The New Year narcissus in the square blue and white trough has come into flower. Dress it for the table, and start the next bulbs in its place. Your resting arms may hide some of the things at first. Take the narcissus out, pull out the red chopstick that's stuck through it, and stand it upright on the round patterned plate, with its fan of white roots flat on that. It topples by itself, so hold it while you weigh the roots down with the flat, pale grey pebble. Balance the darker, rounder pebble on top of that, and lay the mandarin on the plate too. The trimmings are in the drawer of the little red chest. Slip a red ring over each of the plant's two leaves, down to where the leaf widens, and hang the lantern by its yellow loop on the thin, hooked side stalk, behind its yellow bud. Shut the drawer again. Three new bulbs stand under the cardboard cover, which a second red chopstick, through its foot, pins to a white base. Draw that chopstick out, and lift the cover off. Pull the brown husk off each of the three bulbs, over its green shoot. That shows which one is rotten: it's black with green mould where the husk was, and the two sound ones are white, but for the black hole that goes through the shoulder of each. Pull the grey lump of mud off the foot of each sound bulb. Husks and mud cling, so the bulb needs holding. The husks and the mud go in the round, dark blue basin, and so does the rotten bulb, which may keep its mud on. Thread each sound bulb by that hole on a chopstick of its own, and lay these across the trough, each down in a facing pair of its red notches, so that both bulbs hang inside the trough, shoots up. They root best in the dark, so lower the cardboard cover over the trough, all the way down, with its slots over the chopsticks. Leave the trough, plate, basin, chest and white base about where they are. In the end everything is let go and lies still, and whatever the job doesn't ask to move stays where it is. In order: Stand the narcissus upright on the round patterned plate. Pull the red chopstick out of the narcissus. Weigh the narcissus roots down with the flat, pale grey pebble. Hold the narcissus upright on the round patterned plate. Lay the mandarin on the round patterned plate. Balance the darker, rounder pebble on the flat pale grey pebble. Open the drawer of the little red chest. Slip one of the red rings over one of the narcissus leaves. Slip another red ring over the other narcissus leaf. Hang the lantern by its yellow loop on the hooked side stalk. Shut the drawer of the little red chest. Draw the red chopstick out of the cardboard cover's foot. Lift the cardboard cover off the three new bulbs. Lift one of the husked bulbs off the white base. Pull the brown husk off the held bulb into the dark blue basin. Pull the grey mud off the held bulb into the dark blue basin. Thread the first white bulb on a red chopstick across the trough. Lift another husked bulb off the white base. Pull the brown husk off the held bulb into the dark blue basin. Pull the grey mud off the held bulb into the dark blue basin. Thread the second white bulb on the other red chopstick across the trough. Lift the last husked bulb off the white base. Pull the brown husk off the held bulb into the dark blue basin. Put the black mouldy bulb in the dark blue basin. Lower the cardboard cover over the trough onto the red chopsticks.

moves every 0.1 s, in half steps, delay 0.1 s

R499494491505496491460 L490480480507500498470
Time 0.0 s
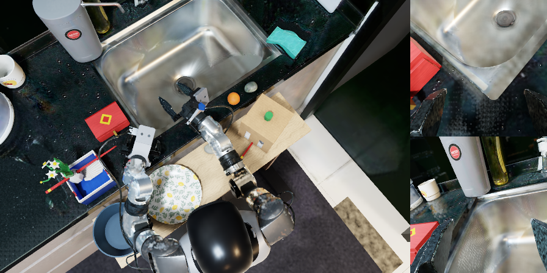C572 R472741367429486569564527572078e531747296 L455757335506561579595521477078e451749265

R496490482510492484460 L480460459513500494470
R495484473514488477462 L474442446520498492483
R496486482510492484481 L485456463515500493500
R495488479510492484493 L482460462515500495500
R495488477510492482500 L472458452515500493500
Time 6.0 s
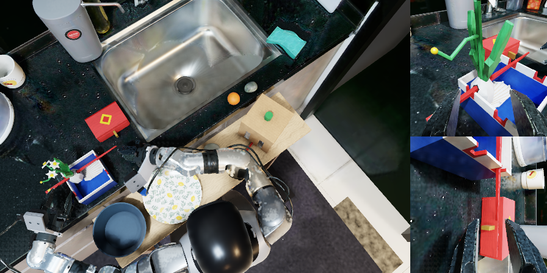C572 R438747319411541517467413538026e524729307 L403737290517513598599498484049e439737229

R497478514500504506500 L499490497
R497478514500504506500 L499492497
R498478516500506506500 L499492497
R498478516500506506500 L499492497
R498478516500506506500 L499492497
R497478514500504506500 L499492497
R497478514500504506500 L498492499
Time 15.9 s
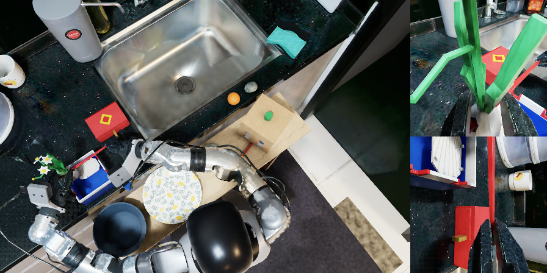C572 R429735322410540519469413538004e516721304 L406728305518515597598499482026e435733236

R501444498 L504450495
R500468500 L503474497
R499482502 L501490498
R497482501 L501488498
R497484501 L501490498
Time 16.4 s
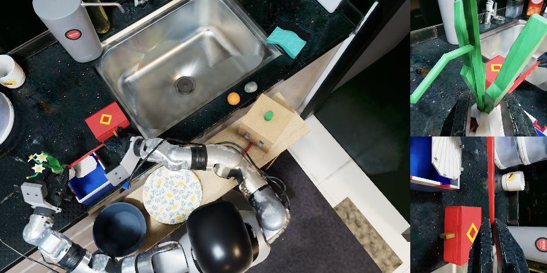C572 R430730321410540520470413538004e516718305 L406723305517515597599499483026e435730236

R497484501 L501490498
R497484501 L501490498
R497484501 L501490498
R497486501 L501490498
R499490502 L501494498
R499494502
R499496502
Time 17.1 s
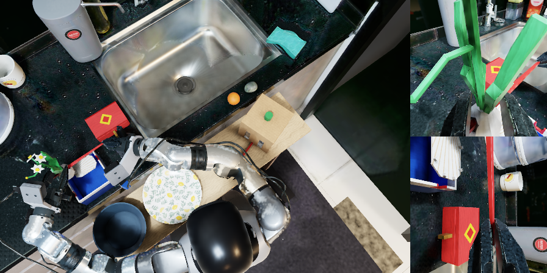C572 R430728321410539520470413538004e516718305 L406721304517513598599499483026e435730236

hold
hold
R499496502
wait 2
R513502511
R526506522
R539506528
R547510535 L496502501
R549510534 L496502501
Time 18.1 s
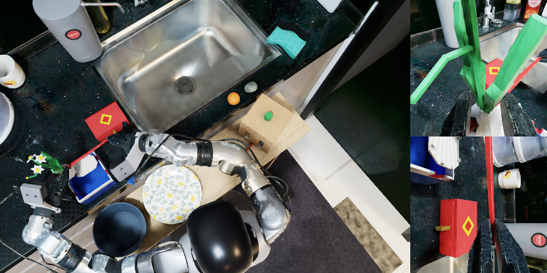C572 R435728326410538520471412537004e521718308 L407721304518513598598499482026e435730236

R550510532
R548510532
R549508530
R545508529
R541510523
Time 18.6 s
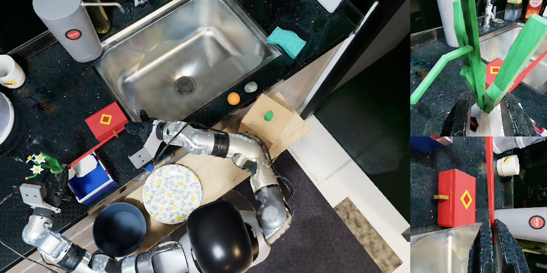C572 R446728334410537521472411536004e530720312 L406721304518513598598498482026e435730236

R533510516
R521512507
R515512505
R517514506
R518514508495500496497
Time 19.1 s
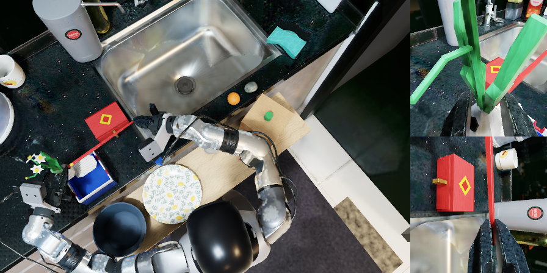C572 R451727338409537521472411536004e535720313 L406722304517514598598499483026e435730236

R517514506495500496497
R517514506494500498497
R517516506
R515516505
R510514501
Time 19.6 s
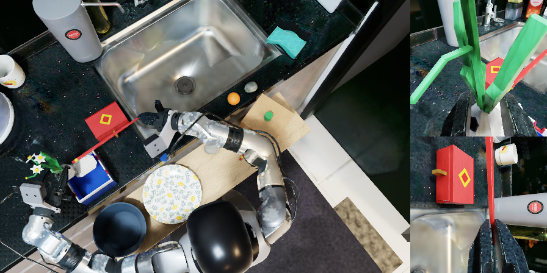C572 R454727340409537522473411537004e537720313 L406722304517513598598499483026e435730236

R507514498495498496497
R505516498495500496497
R504516499495500496497
R504516501
R504516499
R504516499
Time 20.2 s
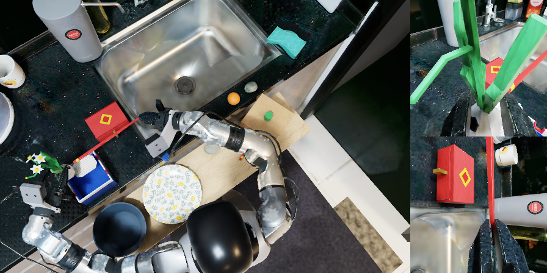C572 R454727340409537521472411537004e538721313 L406722304517513598598499483026e435730236

R504516499
R504516499
R504516499
R504516499
R504516499
R503512499
R503508499
R500504500
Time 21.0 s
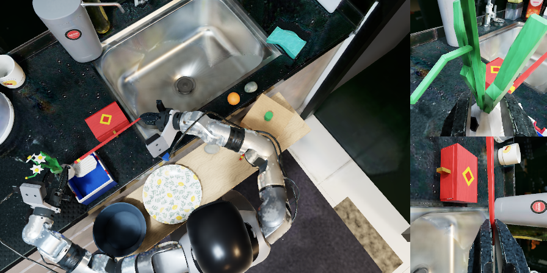C572 R454728340410538520471412538004e539721313 L406722304517513598598499483026e435730235

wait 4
R524510510495502496497 L527494484
R546518520489502494497 L551490469
R559522525487502493497 L571478459
R540512514491500495497 L552472472507502498490
R530512500488502492497 L557476477507500498490
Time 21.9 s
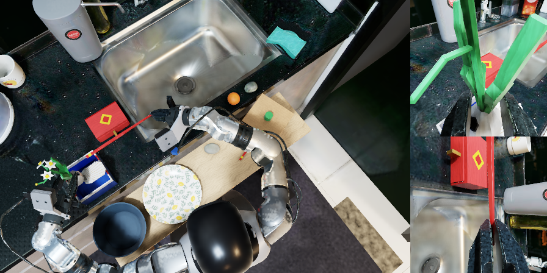C572 R463733344412544520468416544004e544722313 L415720299518515597598499482026e438734229

R529518495481504489497 L564488480
R537524496477506486497 L582496478
R526518498482504490497 L558496484
R525518496482506490497 L557510488
R529524497479506486497 L563524490
